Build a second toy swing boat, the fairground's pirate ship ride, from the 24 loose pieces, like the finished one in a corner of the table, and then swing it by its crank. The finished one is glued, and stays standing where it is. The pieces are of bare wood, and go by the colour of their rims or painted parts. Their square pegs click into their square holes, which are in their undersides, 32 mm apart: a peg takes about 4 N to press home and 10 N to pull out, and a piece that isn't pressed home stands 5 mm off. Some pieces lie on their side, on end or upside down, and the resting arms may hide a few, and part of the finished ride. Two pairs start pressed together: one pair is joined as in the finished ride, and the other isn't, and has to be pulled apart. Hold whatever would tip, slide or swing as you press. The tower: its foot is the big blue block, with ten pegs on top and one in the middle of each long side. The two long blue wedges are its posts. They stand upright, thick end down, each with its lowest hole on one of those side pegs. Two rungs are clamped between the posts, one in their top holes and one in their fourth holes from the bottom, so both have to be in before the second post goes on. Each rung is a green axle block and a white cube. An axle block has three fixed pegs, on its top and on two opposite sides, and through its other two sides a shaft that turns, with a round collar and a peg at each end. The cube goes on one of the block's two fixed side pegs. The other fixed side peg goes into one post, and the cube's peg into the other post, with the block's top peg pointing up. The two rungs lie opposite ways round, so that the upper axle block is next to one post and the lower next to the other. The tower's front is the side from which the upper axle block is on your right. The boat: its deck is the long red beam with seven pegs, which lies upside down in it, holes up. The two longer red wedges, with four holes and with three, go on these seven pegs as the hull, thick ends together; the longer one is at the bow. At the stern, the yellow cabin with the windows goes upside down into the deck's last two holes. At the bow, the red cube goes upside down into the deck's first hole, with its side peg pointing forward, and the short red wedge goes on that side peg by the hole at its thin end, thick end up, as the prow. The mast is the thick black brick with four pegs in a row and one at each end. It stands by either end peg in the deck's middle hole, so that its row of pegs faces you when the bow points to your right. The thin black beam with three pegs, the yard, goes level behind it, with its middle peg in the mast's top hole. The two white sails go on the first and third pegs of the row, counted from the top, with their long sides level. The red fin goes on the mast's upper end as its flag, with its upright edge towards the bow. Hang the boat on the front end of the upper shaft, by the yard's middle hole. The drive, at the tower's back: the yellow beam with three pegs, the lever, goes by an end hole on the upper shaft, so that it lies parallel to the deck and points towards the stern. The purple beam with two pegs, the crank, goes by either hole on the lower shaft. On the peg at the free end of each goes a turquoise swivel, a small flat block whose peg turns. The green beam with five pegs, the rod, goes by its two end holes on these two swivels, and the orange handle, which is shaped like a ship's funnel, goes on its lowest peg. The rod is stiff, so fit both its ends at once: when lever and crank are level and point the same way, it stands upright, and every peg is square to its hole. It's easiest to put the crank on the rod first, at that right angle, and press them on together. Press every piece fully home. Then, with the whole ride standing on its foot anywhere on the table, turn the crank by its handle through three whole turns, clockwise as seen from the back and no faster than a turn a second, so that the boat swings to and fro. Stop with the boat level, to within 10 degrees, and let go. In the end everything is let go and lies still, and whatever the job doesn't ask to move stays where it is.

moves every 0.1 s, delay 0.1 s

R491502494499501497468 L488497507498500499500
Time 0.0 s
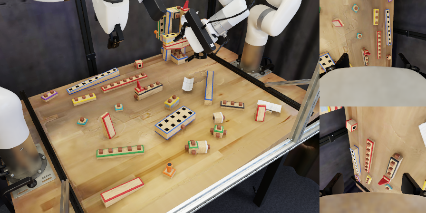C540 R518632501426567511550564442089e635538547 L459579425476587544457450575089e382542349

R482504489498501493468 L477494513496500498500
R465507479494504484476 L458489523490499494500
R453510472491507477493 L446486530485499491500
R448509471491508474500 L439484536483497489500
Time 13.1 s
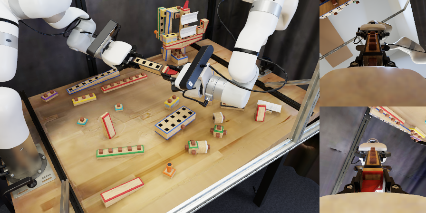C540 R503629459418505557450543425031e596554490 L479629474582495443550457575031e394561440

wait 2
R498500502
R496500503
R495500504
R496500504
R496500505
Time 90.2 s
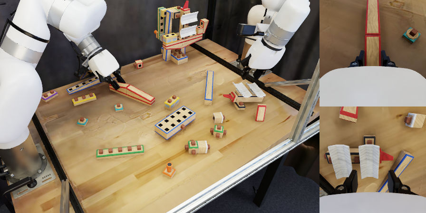C540 R584638463478596519404482477050e626535546 L455666485561570462447500415031e426558424

L499503498
L499504498
L499504498
L499503498
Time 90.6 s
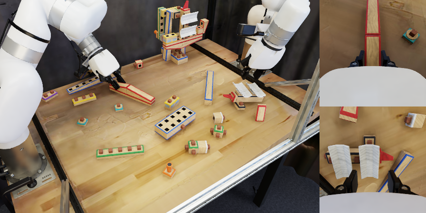C540 R584638463478596519404482477050e626535546 L455665485560570461447499415031e427558424

L498503498
L498504498
L499504498
L499503498
L499503498
L499504498
L498504498
L498504497500500500490
L498504497
L498505497
L498505498
L498504498
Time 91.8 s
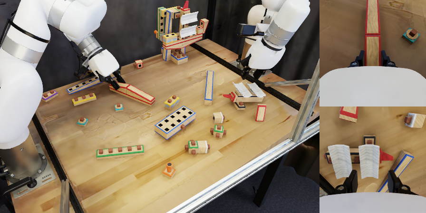C540 R584638463478596519404482477050e626535546 L455666485561570462447500415031e426558424

L498504497
L498504497
L498504498
L498504498
L498504498
L498504498
L498504497499500501519
L498504497499500501519
L498504498499500501516
L500501500500500500505
hold
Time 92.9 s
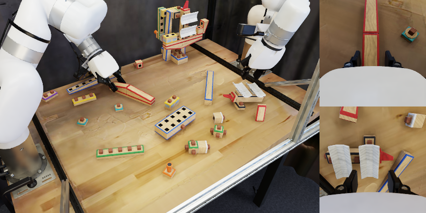C540 R584638463478596519404482477050e626535546 L454667484560570461447498415048e427558425

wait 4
L494492504
L488485508
L487484511504499505500
L490486510507500509500
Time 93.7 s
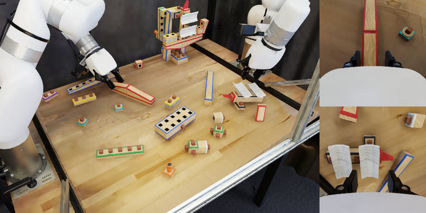C540 R584638463478596519404482477050e626535546 L451664486559571462447498415049e426557423

L499491504514501519500
L501497503520500528500
L509496496516502522500
L504499496511501516500
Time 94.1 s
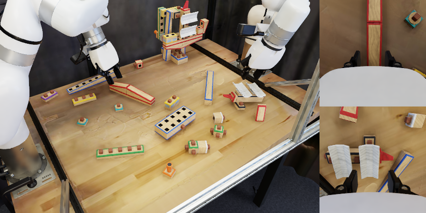C540 R584638463478596519404482477050e626535546 L450662489533592479447500415049e428550410

L499500499506500509508
L502499498501501502508
L498499500500500500506
hold
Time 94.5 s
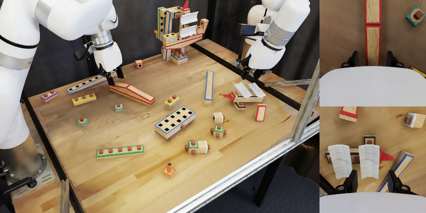C540 R584638463478596519404482477050e626535546 L451662488522596486447500415056e430548403

hold
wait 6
L502508500
L503517499
L503521496
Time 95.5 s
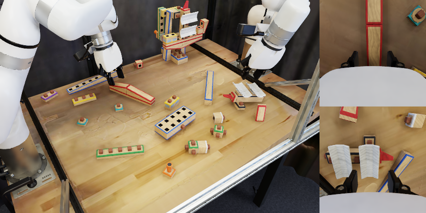C540 R584638463478596519404482477050e626535546 L451663489523596487447501415056e431549403

L503519496
L502514497
L501510498
L500505499499500501460
